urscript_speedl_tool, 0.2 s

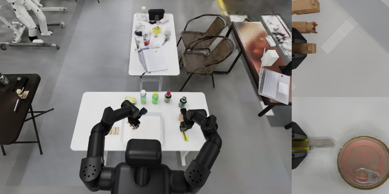R 327 1364 538, 0 100 0, 99 0 15, 23. L -88 1356 563, 0 100 1, 71 1 -71, 17. Camera 1378, 0 84 54, 100 0 0

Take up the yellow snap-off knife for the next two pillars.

speedl(in_tool([0.000, 0.000, 0.000, 0.00, 0.00, 0.00]), a=5) # right
rq_move(255) # right
speedl(in_tool([0.006, 0.000, -0.010, -0.04, -0.01, 0.00]), a=5) # left
rq_move(255) # left
